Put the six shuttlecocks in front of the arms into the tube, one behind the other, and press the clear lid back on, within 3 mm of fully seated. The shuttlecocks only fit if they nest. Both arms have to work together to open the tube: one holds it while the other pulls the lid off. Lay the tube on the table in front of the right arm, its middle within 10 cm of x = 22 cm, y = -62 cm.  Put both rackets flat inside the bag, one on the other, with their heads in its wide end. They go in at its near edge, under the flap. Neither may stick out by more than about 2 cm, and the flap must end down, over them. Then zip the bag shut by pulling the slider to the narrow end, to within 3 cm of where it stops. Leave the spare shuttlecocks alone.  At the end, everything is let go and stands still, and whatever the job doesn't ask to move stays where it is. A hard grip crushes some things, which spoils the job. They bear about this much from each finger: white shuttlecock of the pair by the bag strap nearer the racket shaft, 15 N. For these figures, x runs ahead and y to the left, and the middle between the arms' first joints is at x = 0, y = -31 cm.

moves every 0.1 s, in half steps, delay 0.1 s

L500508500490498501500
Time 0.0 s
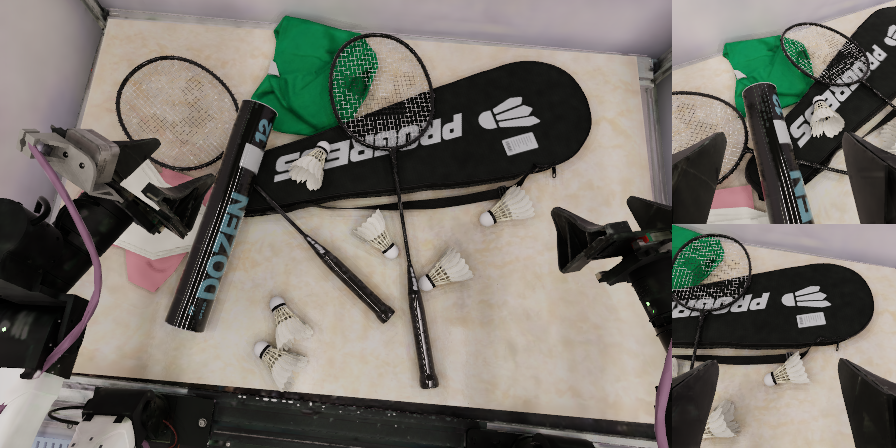C575 R578620291486523596599502514087 L455624307555512583583494445087

L500518498480496504500
L502534498459492508500
L500540498443488512500
L504546496430486519500
L499564488418484524500
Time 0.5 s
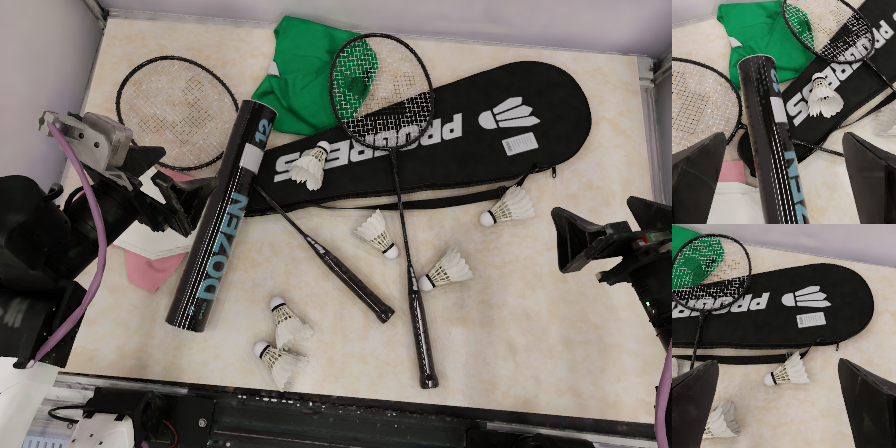C575 R578620291486523596599502514087 L455629308551530580586487450087

L494580478411484533500
L489586471407484539500
L489586465410486545500
L486580461412488549500
L484576457417492554500
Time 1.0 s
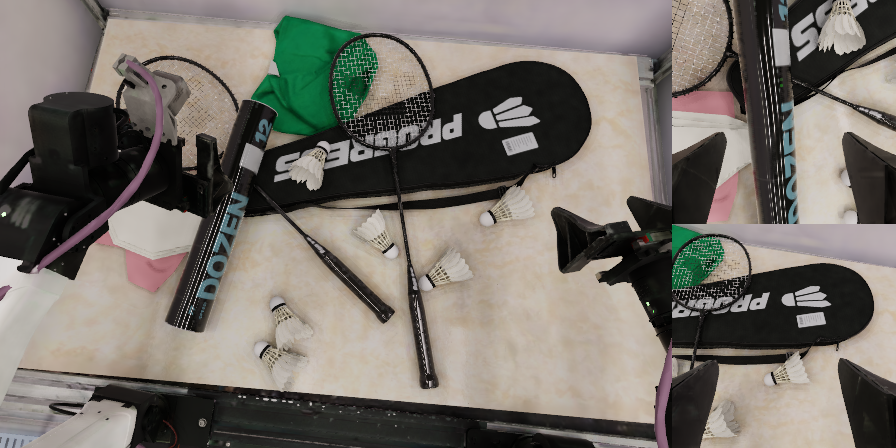C575 R578620291486523596599502514087 L457643309536575556592483464087

L482570458421494556500
L480572458434496549500
L480576460448496541500
L478564464467496527500
L486544477482498518500
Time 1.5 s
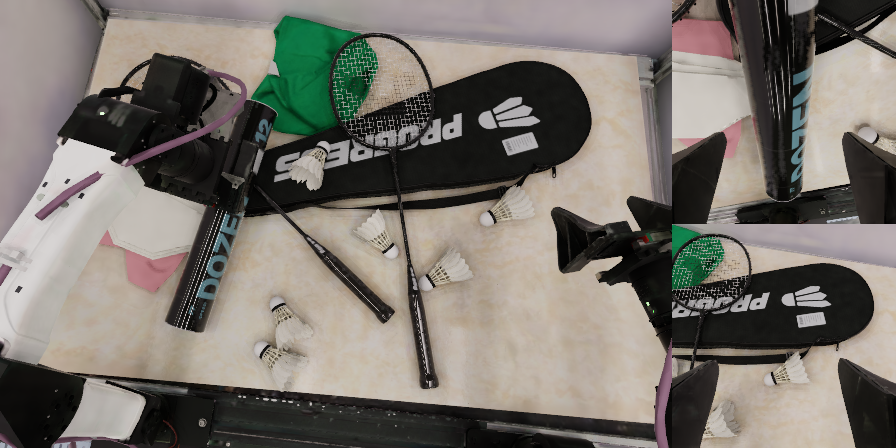C575 R578620291486523596599502514087 L456660305511598519595495470087

L491522487493498509500
L495514488495498507500
L499508492
L502504496
L502504496
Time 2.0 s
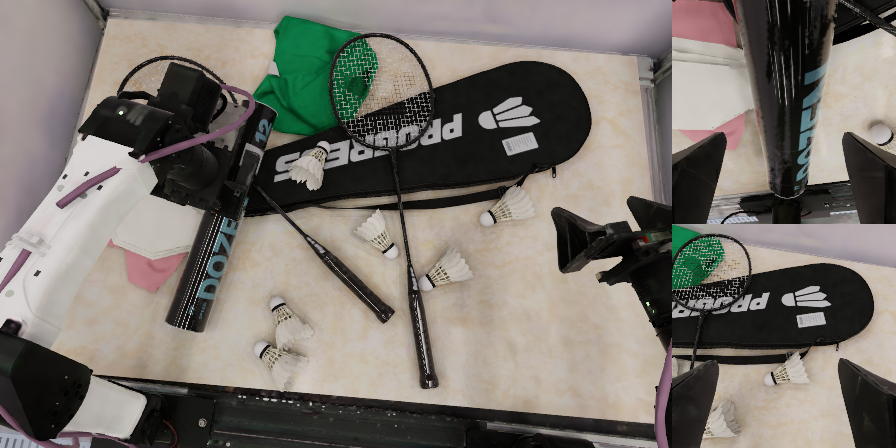C575 R578620291486523596599502514087 L455664304506599514596499471087

L502504496
L502504496
L500504496
L500502496
L498500496
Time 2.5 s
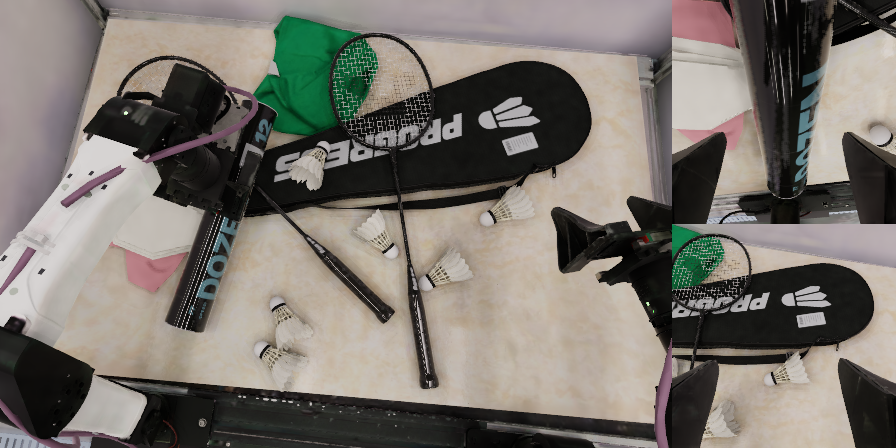C575 R578620291486523596599502514087 L455665304505599514596500471087

L498500496
L498500496
hold
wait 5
L500520500
L500540500
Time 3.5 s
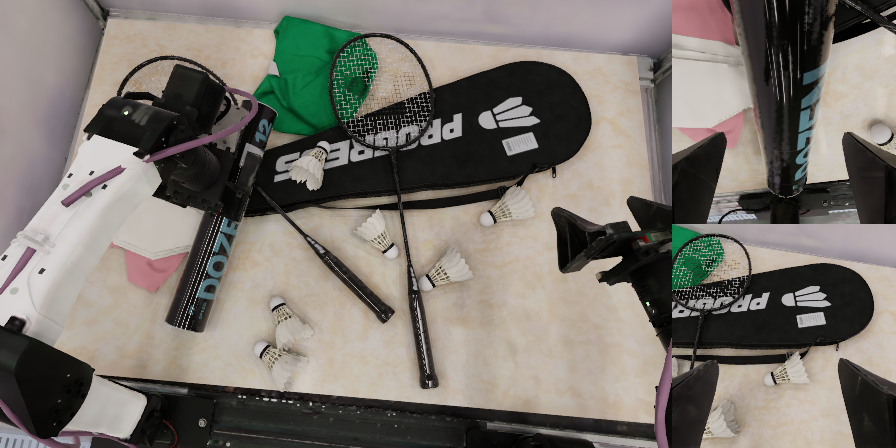C575 R578620291486523596599502514087 L455665303504599513596500471087

L502572500
L505590508
L508586515508502495500
L510576523512502495500
L511550529514502495500
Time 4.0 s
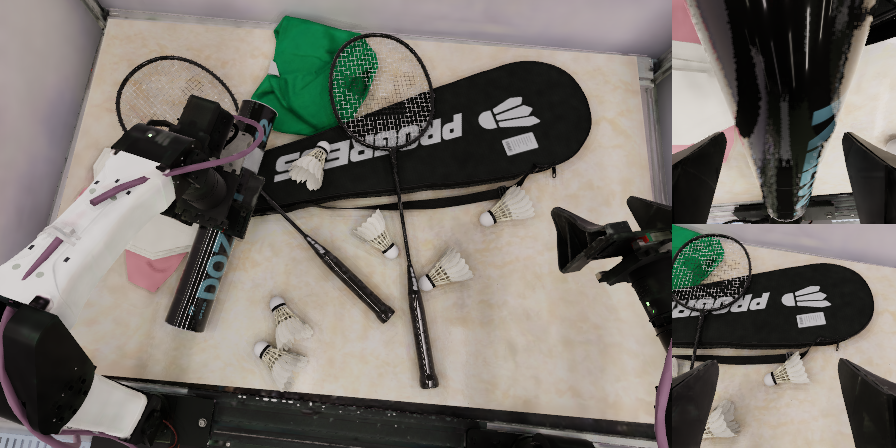C575 R578620291486523596599502514087 L453679299503600508596500471087

L513534531514502495500
L511516527512502495500
L508510521510502495500
L508504515506502497460
L505504512504502498460
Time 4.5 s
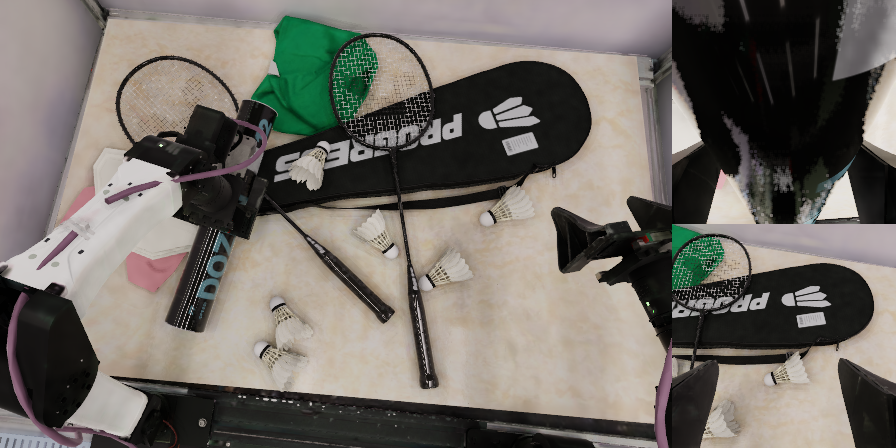C575 R578620291486523596599502514087 L454684301504599512596500471081

L505502512504502498460
L505502512504502498460
L505502512504502498460
L505502512504502498460
L505500512
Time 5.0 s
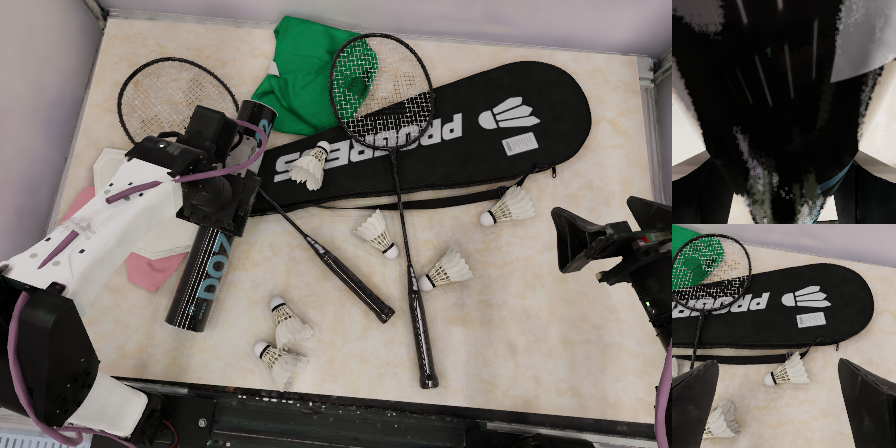C575 R578620291486523596599502514087 L454685301504599511596500471062

L503498510
L503498510
L503498510
L503498510
L503498510
L503498508
L503498508
L503498508
L503498508
L503498508
L503498508
L503498506
L503498506
L503498506
L503498506
L502498504
L502498504
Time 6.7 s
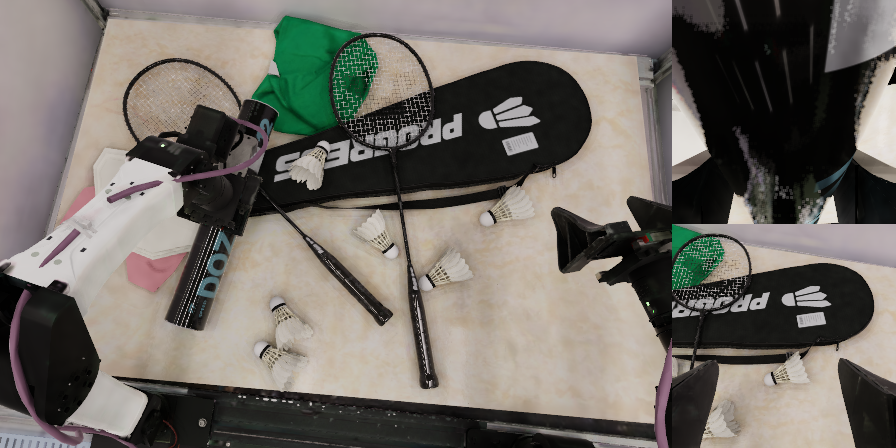C575 R578620291486523596599502514087 L454685302504599512595500470062

hold
hold
hold
R478508502500488500500 L500478500
R458516504500476498500 L500460500
R414536508498448496500 L502422498500496498490
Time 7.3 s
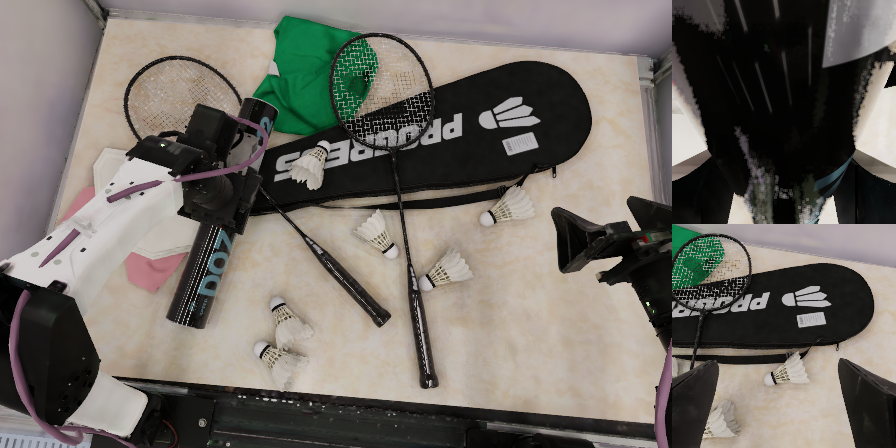C575 R578620290486523596599502514087 L455684303505599515595500470062

R373552513498424496500 L498390484494494499490
R337558514502404498500 L501378472486486497490
R320562514504394498500 L504376459479478492490
R330550509510398501495 L516398454472464485490
R344536503514404503495 L523422451468454479490
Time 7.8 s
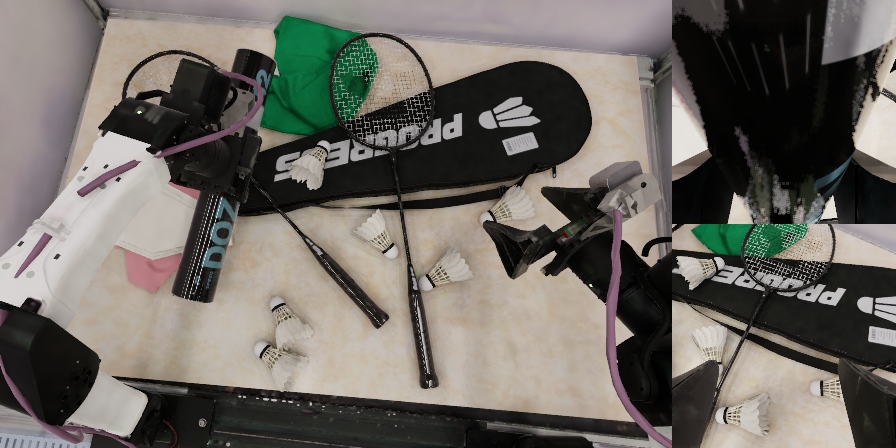C575 R556633294447530580584504554086 L459666313510596525597497475062

R377510498519422504500 L540456458461440470490
R403496495521436506500 L551486467456430464490
R439476496521458506500 L560506480454420458490
R462464498521472506500 L565510490455414454490
R476462496517482504500 L570504501461410452490
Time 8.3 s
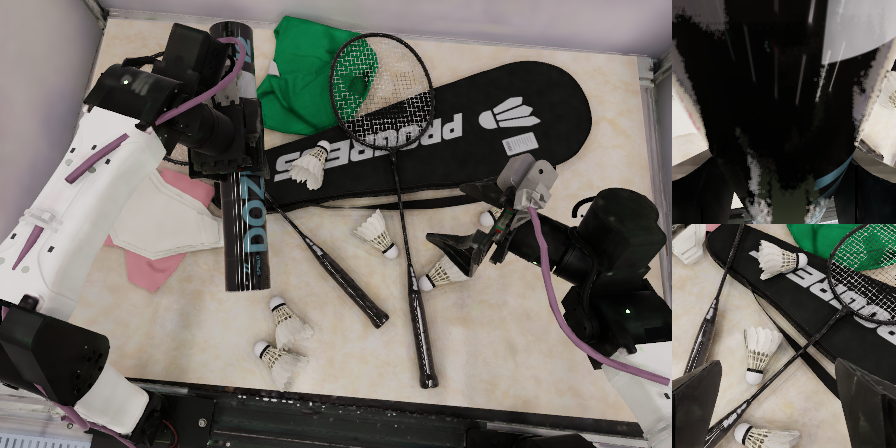C575 R538642295421528555558505581082 L469658317523595522596475508062

R480466498513486505500 L574498515467408449490
R482472498510488503500 L577498523469406447490
R484476498508490503500 L578510520465408447490
R486480497508492503500 L570514513465416451490
R492488497504494502500 L566508514469424455490
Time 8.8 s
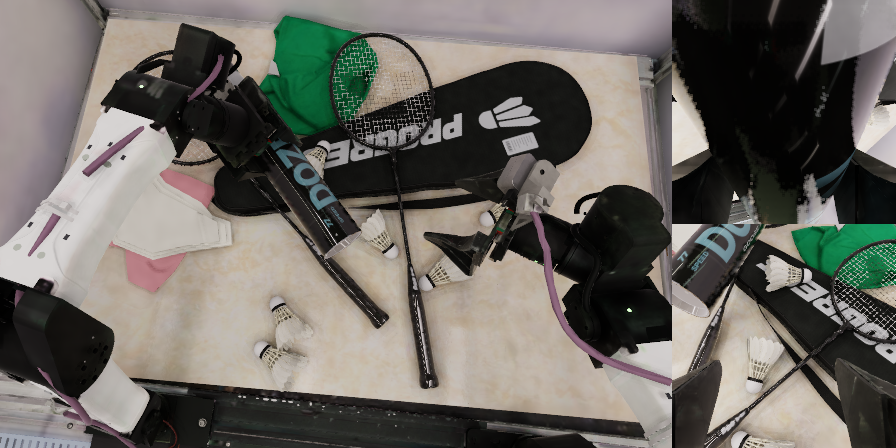C575 R537638295418524552554502584082 L481658326538587530567452556062

R496496498 L555506505474440464490
L542502498477454472490
L521498490480470482490
R502506500 L506502481483482490490
R502506500 L499508472483490496490
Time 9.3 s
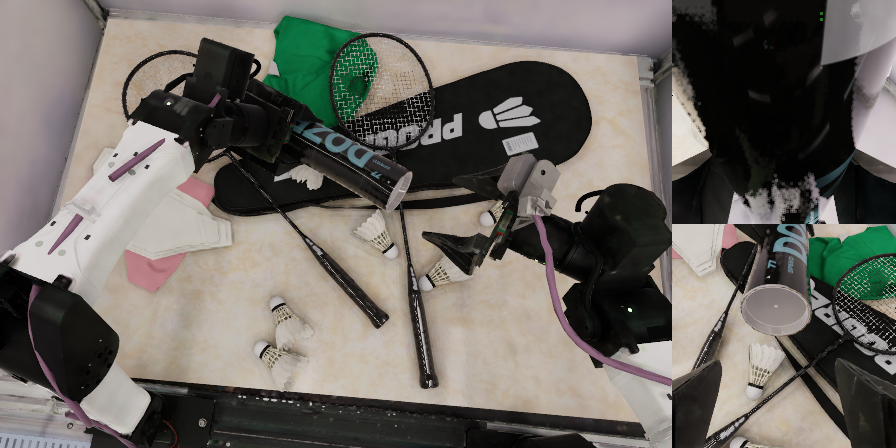C575 R536637295417522551552500585082 L490658332544581538537445575062

R502506500 L495512466482496500490
R502504500 L494512462482498502490
R502504500 L494512462484500502490
R502504500 L492512463484500502490
R500504500 L492510465486500503490
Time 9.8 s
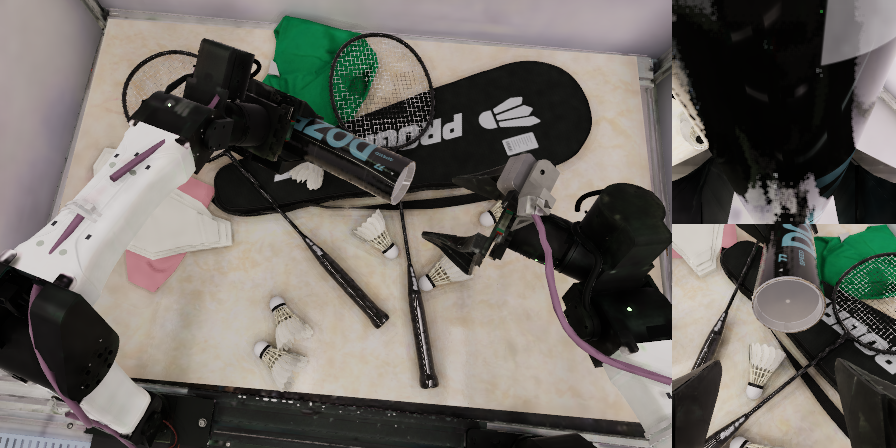C575 R536637295417522551552500585082 L490658333545581539533445577062

R500504500 L495498474490500503490
L499490486
L499488494
L498490500
L498494504
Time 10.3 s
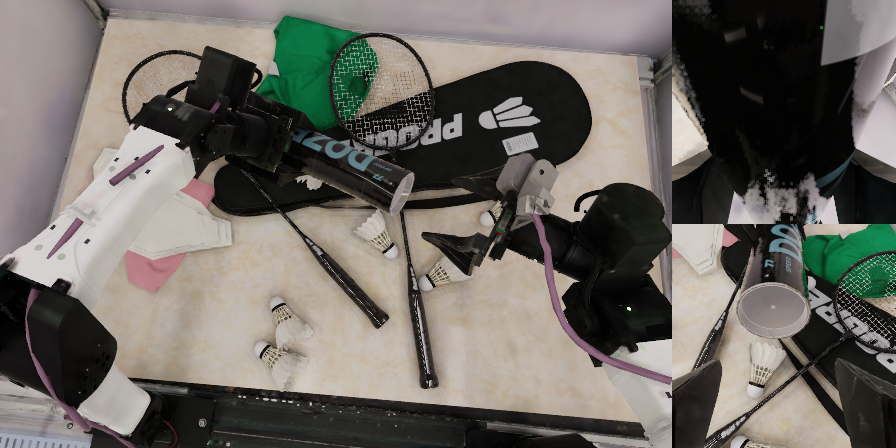C575 R536637295417523551552501585082 L489660328544584532534452581062

L501496506
L501496506
L501496506
L501498506
L501496506
L501496506
L501498506
L501498506
L501498506
L501498506
L500500504
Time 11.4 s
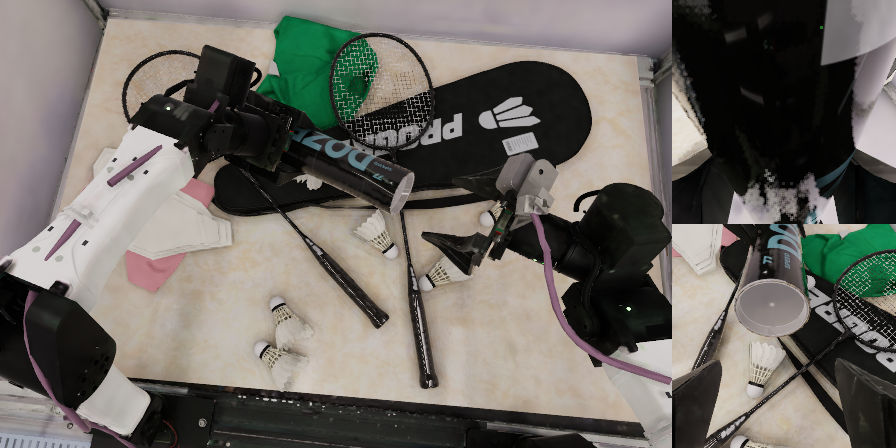C575 R536637295417523551552501585082 L489659328544584533533451580062

hold
L498504502
L498504502
R486502505 L498504502
R471506511 L498504502
R458508518 L498504502
R456504524 L500504500
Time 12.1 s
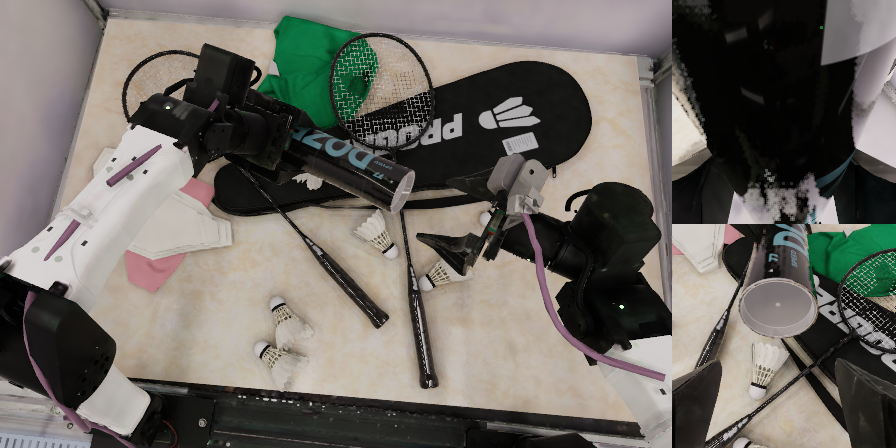C575 R533639295417525549551501586082 L490658328544583533533451580062

R465496528504504504500 L500504500
R473488529507506505500 L500504500
R479486528507506505500 L498504502
R482484526509506505500 L500504500
R484484524506504503500 L500504500
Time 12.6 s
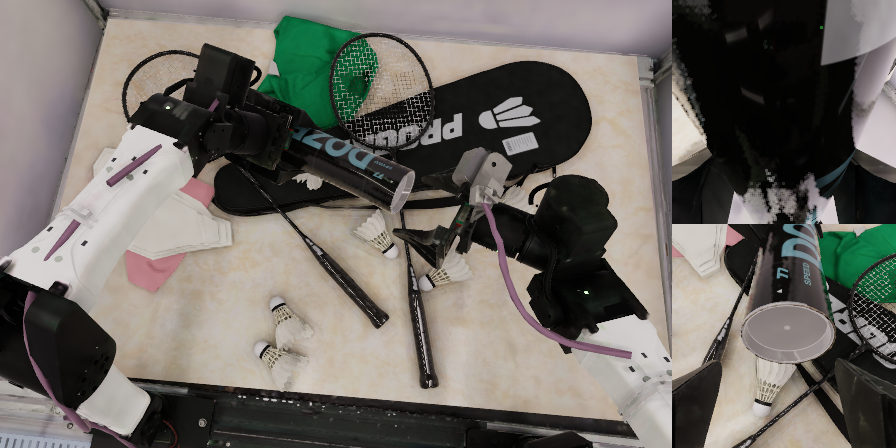C575 R526642297416526549551502586082 L490658328544583533533450580062

R486484519506504503500
R486484519506504503500 L498504500
R486486517506504503500 L498504500
R487488515504502504500 L498504500
R493486515505502506500 L500504498
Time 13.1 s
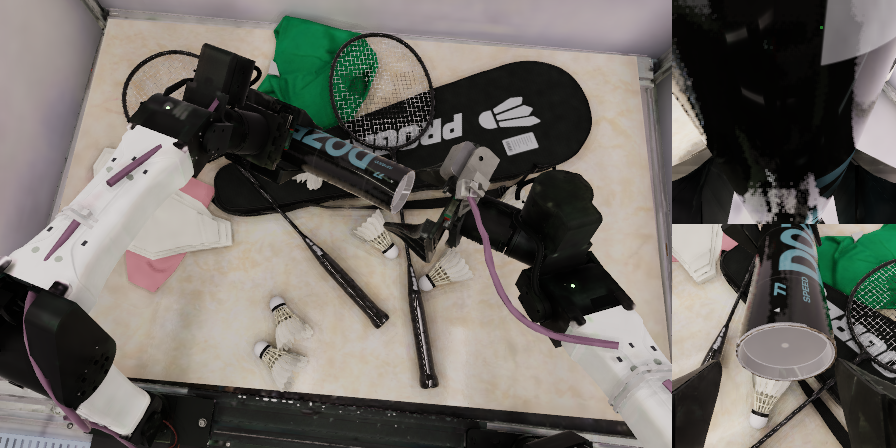C575 R523643299417526549551501586082 L490658328544583533533450580062

R497484512505502506500 L500504500
R499482510505502506494 L500504500
R499482508506502503494 L500504500
R499484508504502504487 L500504500
R501486508504502504487
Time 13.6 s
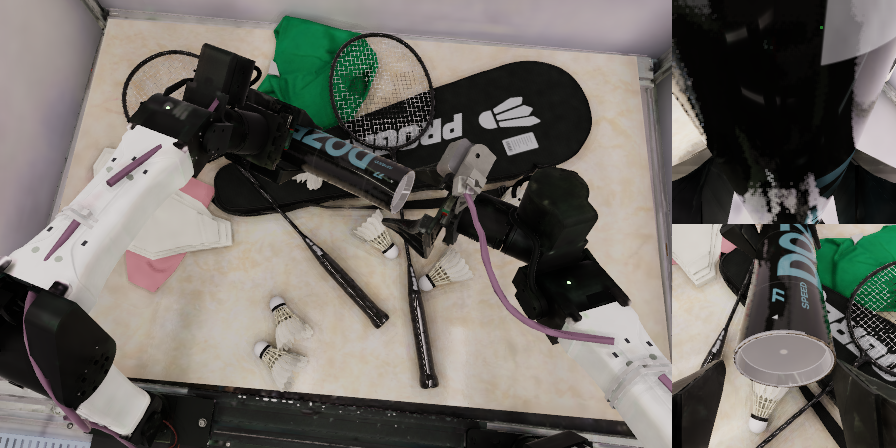C575 R522643300417525550552502586077 L490658328544583533533450580062

R500490504504502504487 L500504500
R500494502502500502487 L500504500
R500498500500500502487
R500498500502500500494
R500498500502500500494
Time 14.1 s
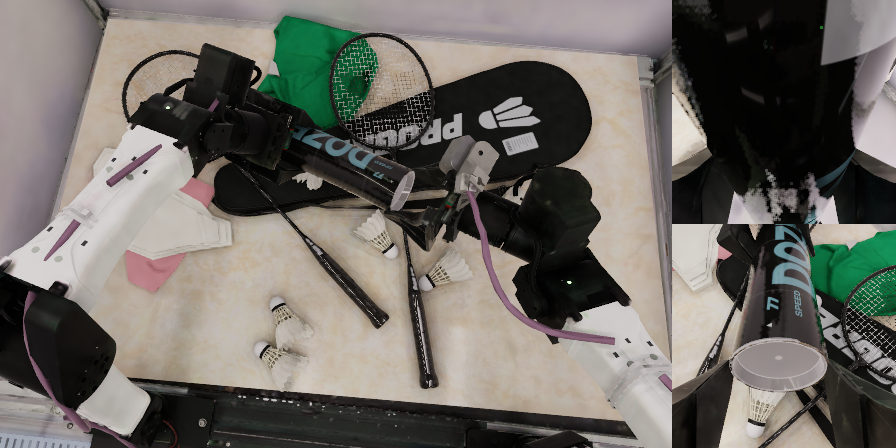C575 R522641301417523551553501585065 L490658328544583534533450580062

R500498500502500500494
R500498500502500500504
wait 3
R507496493
R515494490
R523492484
R528490479
R535488472
R539488472 L496498500
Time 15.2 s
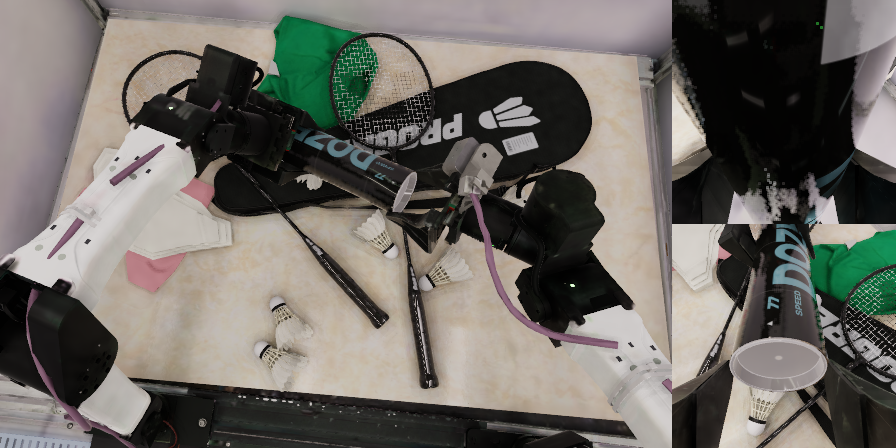C575 R524641300417523551553501585065 L491659328545583532533451580062

R539490472 L492500503
R536494476 L488500503
R526504473496496496500 L494498501
R521520472490496497500 L498496498
R523528472487496495500 L500496496
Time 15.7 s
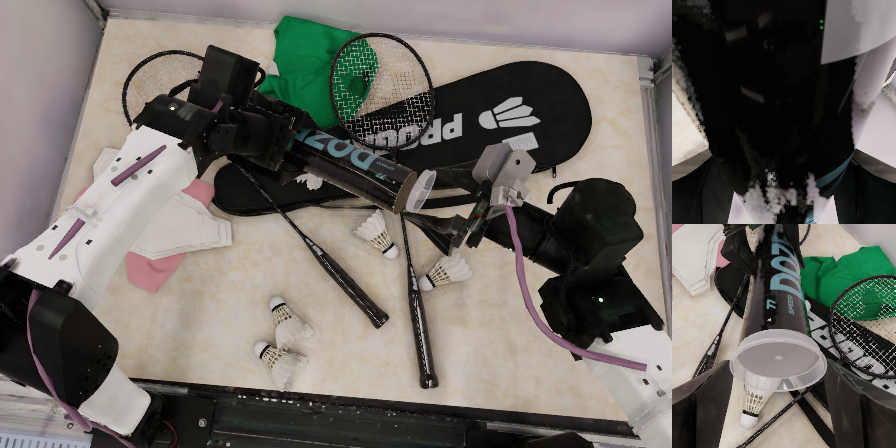C575 R528635299417518553553497584065 L490659328543584533534451580062

R525526471487498495500 L502496496
R523524472487498495500 L502496496
R518524474487498495500 L502496496
R514528477485496495500 L504496496
R510532479485498495500 L504496496
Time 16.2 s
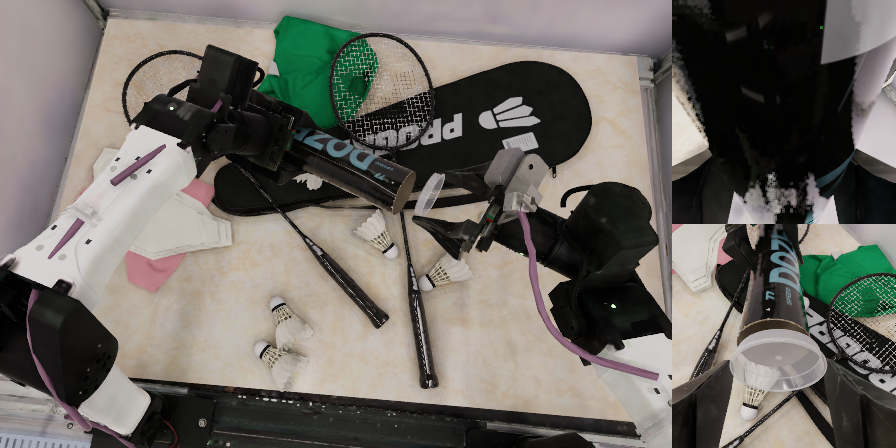C575 R531634297417518553553496585065 L490659328543584533534451580062

R510530481485498495500 L504496496
R508530481488498497500 L502496496
R508528483488498497500 L502496498
R508526483488498497500
R507518487492500497500
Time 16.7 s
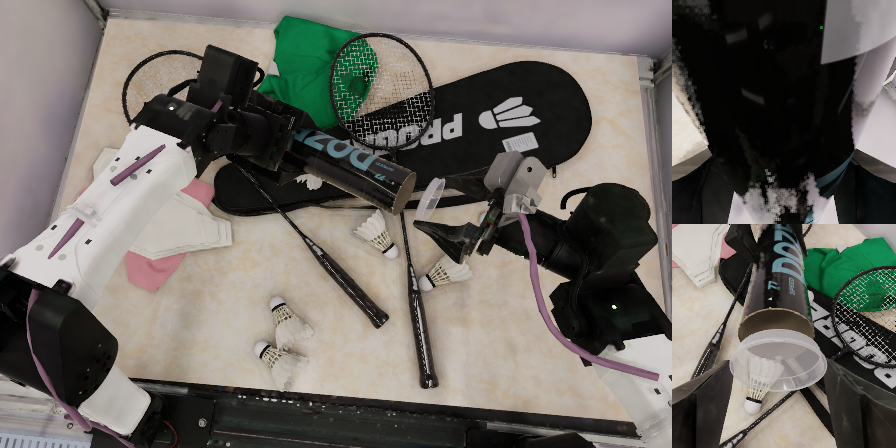C575 R532636296417520551552499585065 L490659328544584533534451580062

R503510490
R499504494
hold
hold
hold
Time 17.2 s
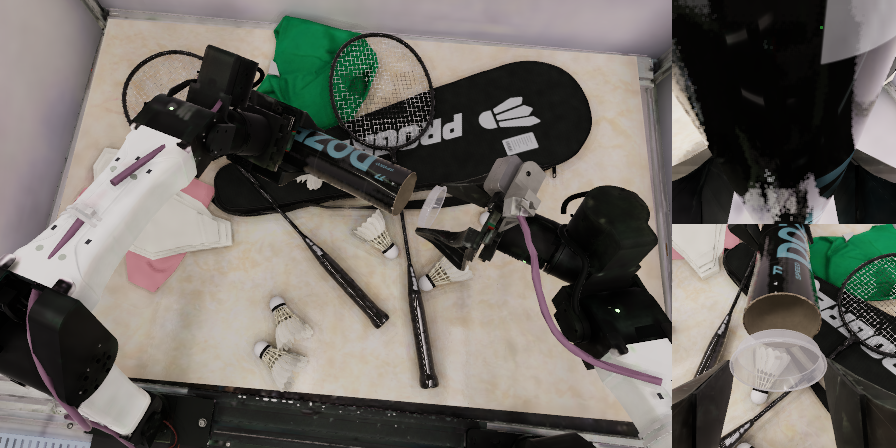C575 R533638294417523551552501585065 L490659328544584533534451580062

hold
R518496494
R535494485498502500500
R563506470485512493500
R586518455473522489500
R596546450454534480500
R597572448439544474500
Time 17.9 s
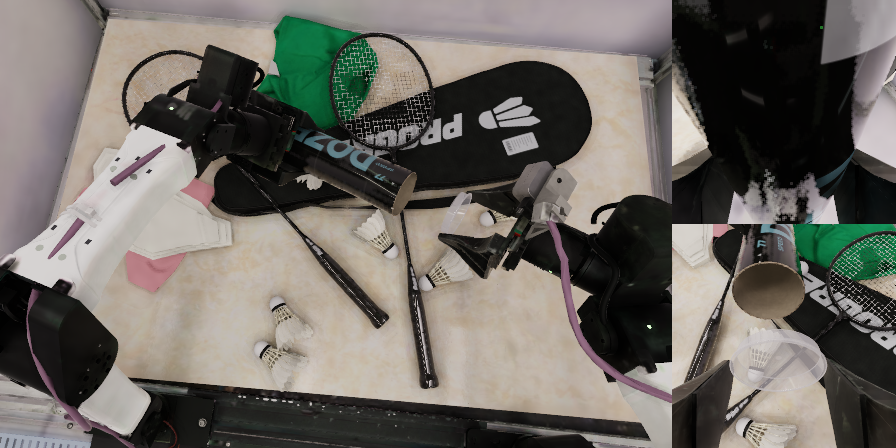C575 R542637291422528556559503581065 L490659328544584533534451580062

R602592454426550467500
R608596455422554461500
R616596454421554456500
R620600452419554454500
R621602448417550450500
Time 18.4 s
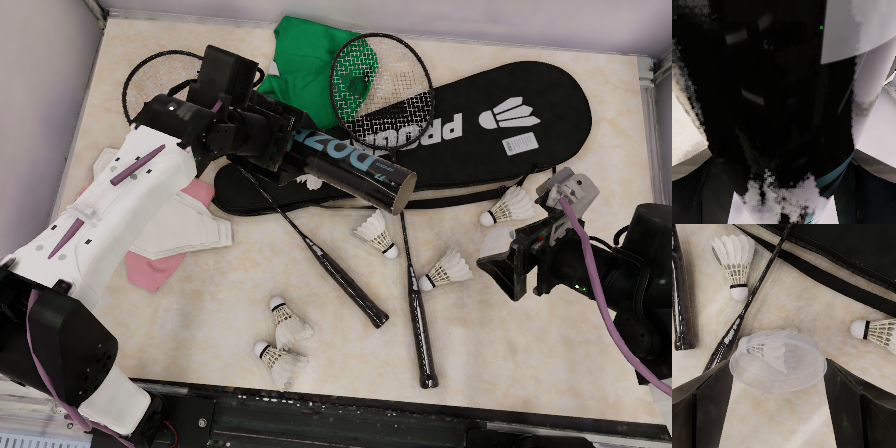C575 R560651283447563557581518556065 L490659328544584533534451580062

R623598444416546448500
R625592441418542444500
R625586439418538444500
R613584443426532447500
R601582448435528452500
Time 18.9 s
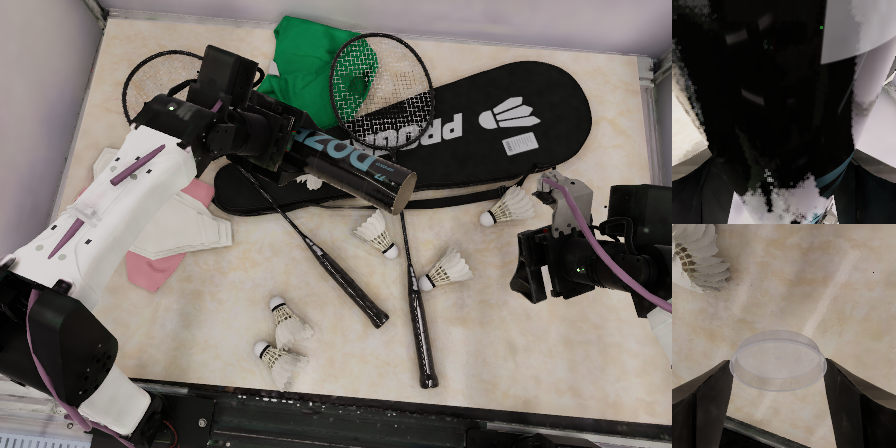C575 R580669275481595526595512527065 L490659328544584533534451580062

R574584460454520464500
R552582475471516475500
R531572485484510483500
R519564492493508489500
R514548501497506492500
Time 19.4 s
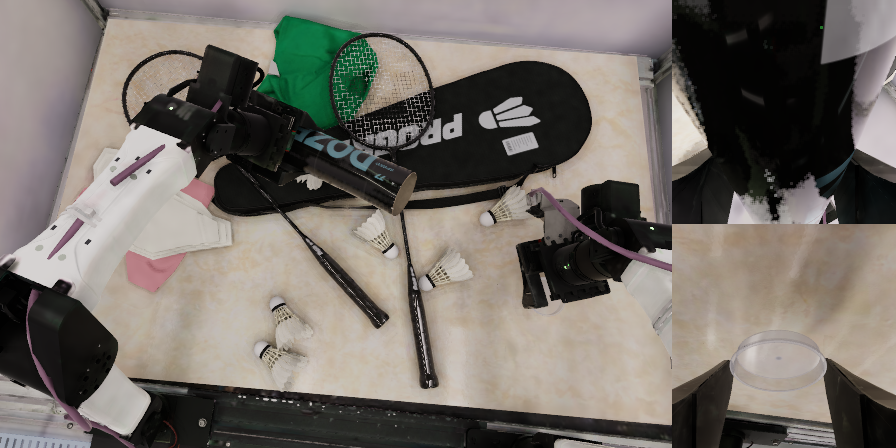C575 R589684269497600503598502518065 L490659328544584533534451580062

R513536505499506494500
R511524505499506494500
R510516501497506494500
R510512495495506494500
R509510493493506495500
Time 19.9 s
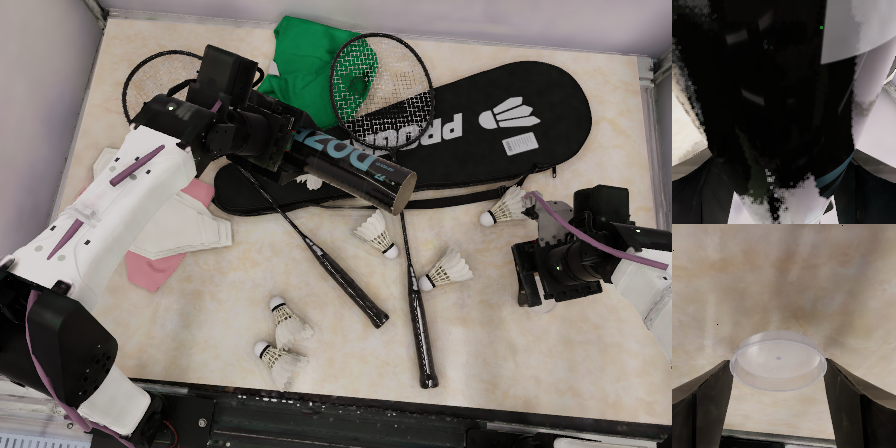C575 R590689270498600505598501518065 L490659328544584533534451580062

R509510491493506495518
R509510489493506495518
R507510491494506497515
R505506493496504498500
R504502496
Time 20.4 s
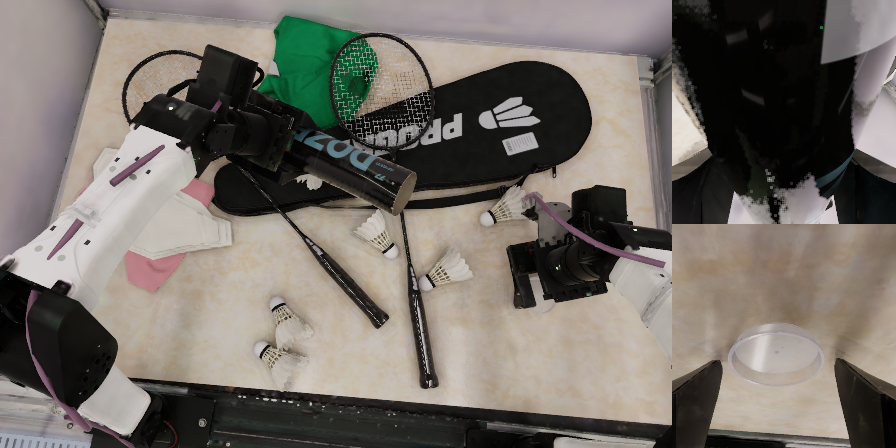C575 R591690270500600503599499517082 L490659328544584533534451580062

hold
hold
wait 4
R498478498 L499488492489496495490
R498458498 L501476486479492492490
R498416500 L501452474460484486490
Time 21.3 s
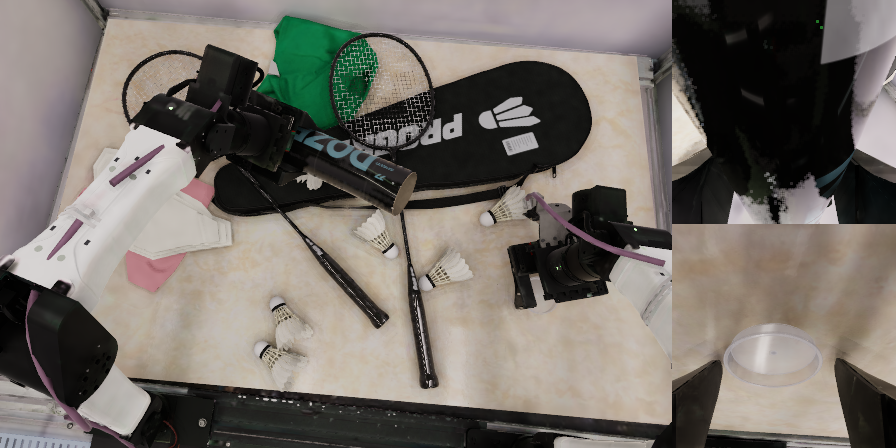C575 R591690269501600501599499515082 L490658327544584532533452581062

R499378508504502500500 L504440463446478481490
R495370531508520495500 L502456460444480483490
R490384539507538493500 L502486456443482488490
R483424554503562490495 L500524462449490493490
R478456566503580490495 L501542472460494498490
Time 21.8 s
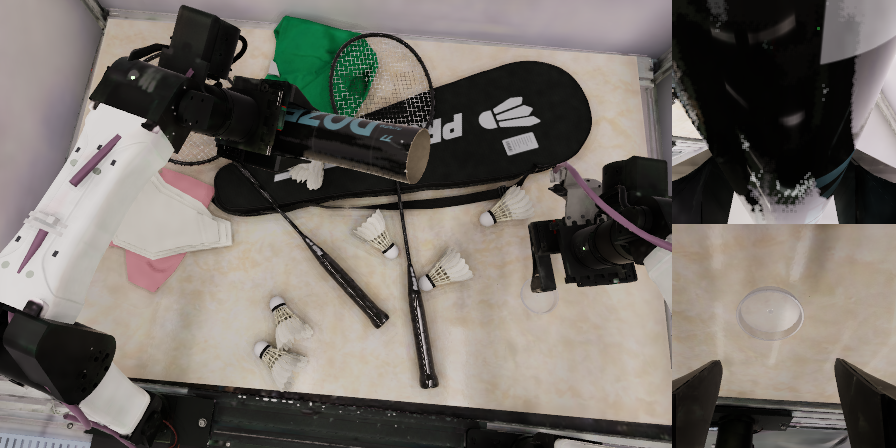C575 R592671275503600507600497505081 L490642324550583523520463591062

R472478581505592489493 L500544484472496499490
R471484589509600489500 L501540492480498500490
R471478595517604488494 L502536496484500500490
R474472601523604488500 L502536498484500500490
R476474599525604487494 L502534498486500499490
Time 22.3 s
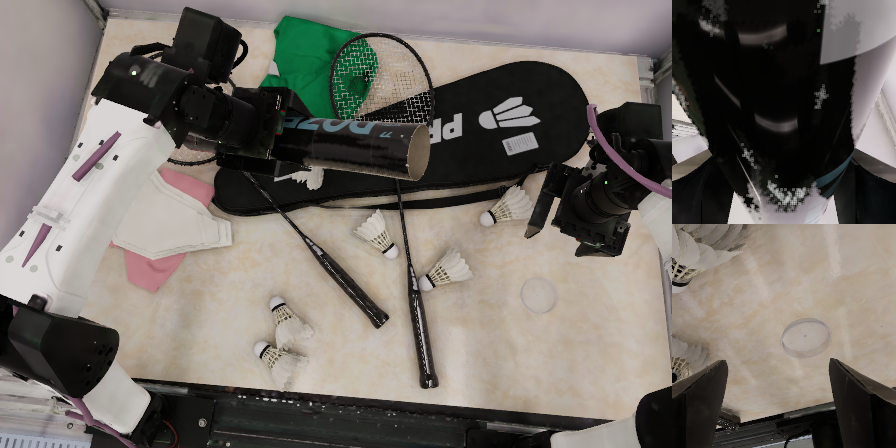C575 R588667292513599508588493453072 L490644322550585516518472594062

R475476597525602489500 L502524500490500501490
R480500582523588492500 L502508498
R483522568519574492500
R490540541513550493500 L502494500
R493546533511532493500 L502494500
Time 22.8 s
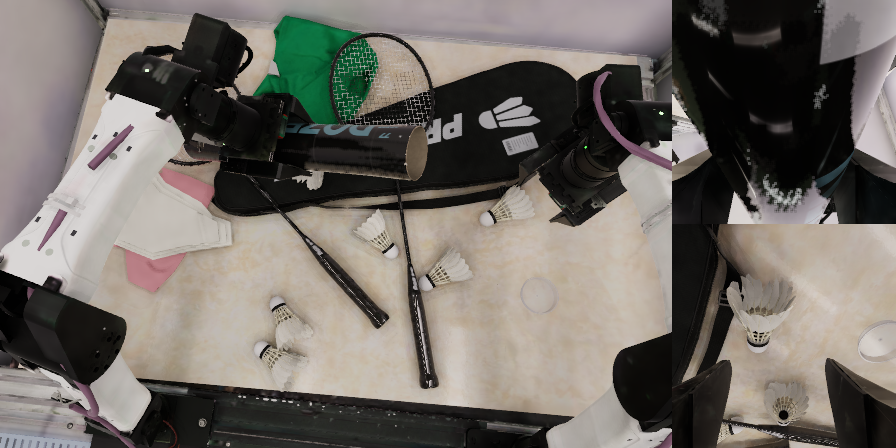C575 R584667307523597510552497415068 L490649321550586511518478596062

R497530526512516495500 L500494500
R496518520508508495500 L502496502
R496506519508502495500 L502496502
R498504516505500493500 L500496502
R497504514505500493500
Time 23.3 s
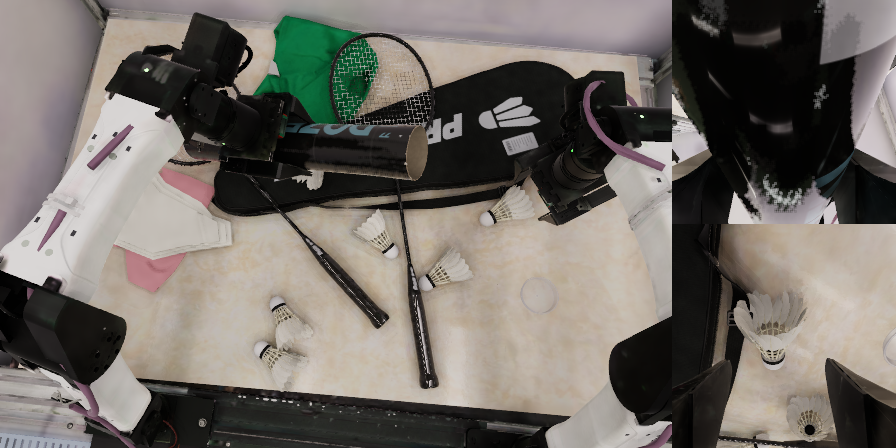C575 R584671309524596511543499410068 L490648321550586511518477596062

R497504512503500494500
R497504510
R497504506
R498502504
hold
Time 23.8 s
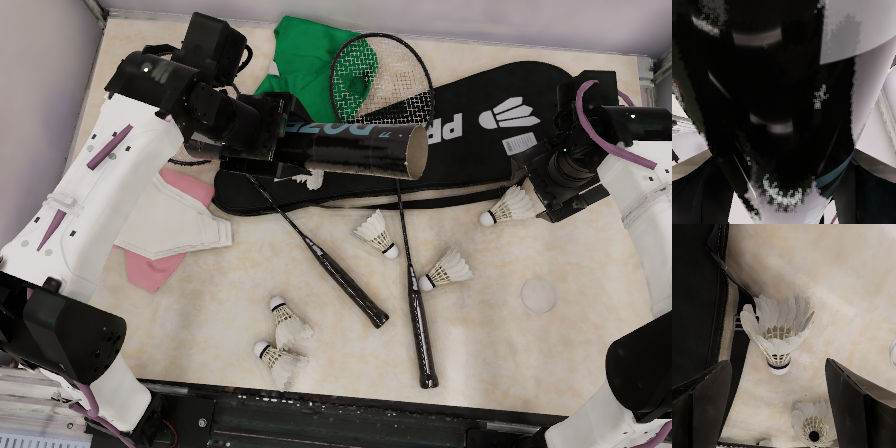C575 R584672310527596512543499410068 L490648321550586511518477596062

R500496502
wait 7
R498512500
R498526498
R496552498
R495574494
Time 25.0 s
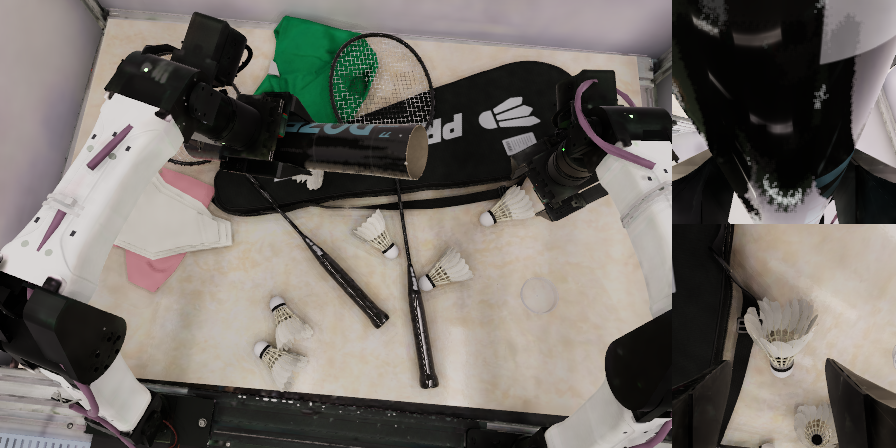C575 R584673311527595513543500410068 L490648322550586511518477596062

R496572496
R496562502
R496546504
R498536502
R498526498
